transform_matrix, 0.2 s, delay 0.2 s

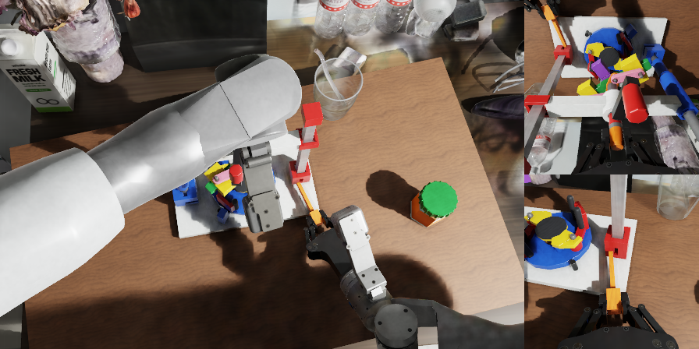R 379 -127 93, 85 18 -50, 20 -98 -1, 16. L 476 -19 304, 27 2 -96, -3 100 2, 16. Camera 169 19 1042, 31 -7 -95, -23 -97 0
right matrix: 0.486 0.203 0.850 0.379 0.095 -0.979 0.180 -0.127 0.869 -0.007 -0.495 0.093; gripper: 0.016
left matrix: -0.962 -0.032 0.271 0.476 -0.026 0.999 0.024 -0.019 -0.272 0.016 -0.962 0.304; gripper: 0.016

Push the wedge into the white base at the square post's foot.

right matrix: 0.472 0.297 0.830 0.383 0.143 -0.955 0.261 -0.137 0.870 -0.004 -0.493 0.091; gripper: 0.000
left gripper: 0.005
